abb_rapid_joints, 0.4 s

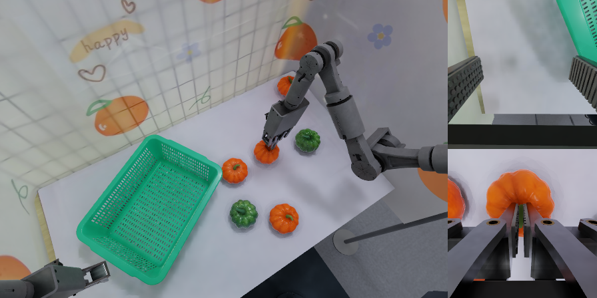R joints -47 107 109 -91 1 127 9, 479 -156 71, 0 12 -99, 2 -99 -12, 4. L joints 39 80 -92 -111 -54 150 -54, 376 435 143, 1 0 -100, -2 -100 0, 81. Camera 239 162 775, 39 -23 -89, -52 -86 0
T_ROB_R: MoveAbsJ [-46.6,107.3,108.5,-91.4,0.7,126.7,9.2], vmax, fine, tool0;
T_ROB_R: g_MoveTo 4.1;
T_ROB_L: MoveAbsJ [38.9,79.5,-92.3,-111.4,-53.8,150.3,-53.5], vmax, fine, tool0;
T_ROB_L: g_MoveTo 80.6;

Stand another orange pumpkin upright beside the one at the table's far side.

T_ROB_R: MoveAbsJ [-44.2,103.8,105.4,-92.0,6.1,129.7,14.0], vmax, fine, tool0;
T_ROB_R: g_MoveTo 0.0;
